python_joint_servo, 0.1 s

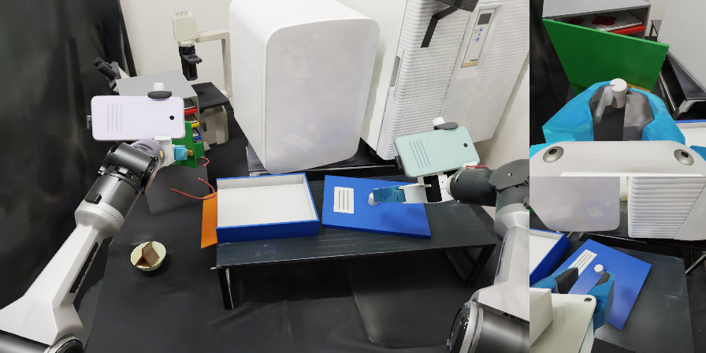R joints -32 65 -59 47 57 74, 361 -305 224, 79 15 -59, 19 -98 1, 51. L joints -20 89 -94 26 43 109, 501 166 284, 90 -6 -42, -7 -100 1, 15. Camera -219 32 744, 79 -9 -61, -12 -99 -1
right.servo_j([-0.559, 1.142, -1.038, 0.818, 0.986, 1.295])
right.gripper.move(0.051)
left.servo_j([-0.350, 1.559, -1.633, 0.459, 0.753, 1.896])
left.gripper.move(0.015)

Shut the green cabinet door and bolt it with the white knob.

right.gripper.move(0.052)
left.servo_j([-0.404, 1.729, -1.808, 0.597, 0.794, 1.747])
left.gripper.move(0.010)
